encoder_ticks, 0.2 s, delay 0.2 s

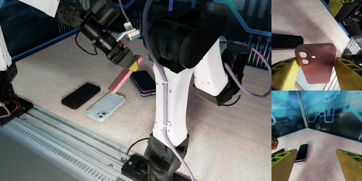R joints -15 86 26 51 -62 -1, 356 -249 177, 67 74 -6, 73 -68 -12, 92. L joints -56 91 65 -18 7 -25, 228 -74 158, 29 -65 -70, -63 -68 37, 75. Camera -371 -460 556, 70 43 -57, 53 -85 1
1878,3025,2349,2632,1340,2042,92,1406,3081,2786,1839,2128,1768,75

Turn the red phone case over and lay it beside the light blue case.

1798,3068,2404,2678,1360,2053,93,1339,3330,3102,1470,2023,1499,35
